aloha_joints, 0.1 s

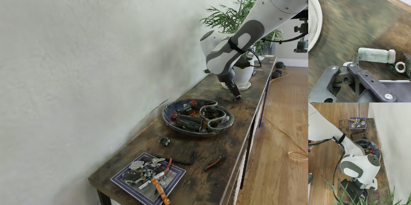R joints -25 59 -12 -70 -21 121 -52, 545 -485 24, -35 -36 -86, -57 81 -11, 70. Camera 370 433 421, 54 -72 -43, -82 -57 -7
[-0.436, 1.035, -0.209, -1.225, -0.374, 2.116, -0.908, 0.80]

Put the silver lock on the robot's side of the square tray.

[-0.391, 0.881, -0.210, -1.368, -0.384, 2.083, -0.889, 0.33]
